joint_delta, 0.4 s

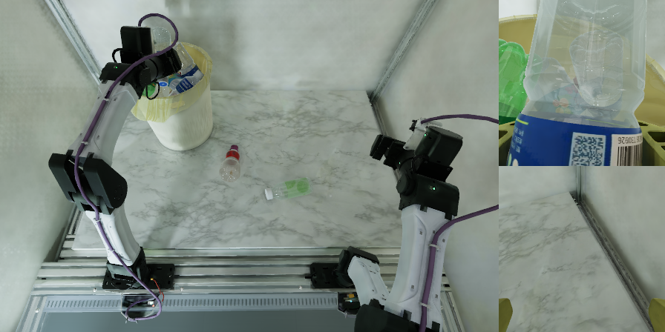R joints -20 51 60 -42 0 0, 267 -412 296, 78 -32 -54, -38 -93 0, 93. L joints -7 111 117 -37 -6 -23, 557 238 325, 85 -4 -52, 14 -94 30, 60. Camera -110 -9 851, 51 -1 -86, -1 -100 1

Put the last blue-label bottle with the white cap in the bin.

R500500500500500500501 L501489492511492507460
